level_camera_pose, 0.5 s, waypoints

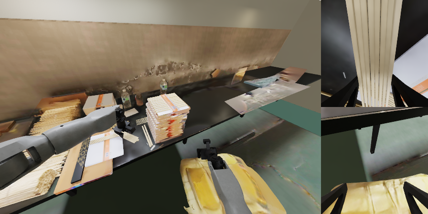R 337 726 452, 7 60 79, 99 -12 1, 89. L -271 606 501, -1 100 0, -43 0 -90, 51. Base. Camera 703, 0 58 81, 100 0 0
R584682363507560579599488501089 L432652375499600500457500410051 B500500500

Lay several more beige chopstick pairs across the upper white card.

L415652368500600499506499400045
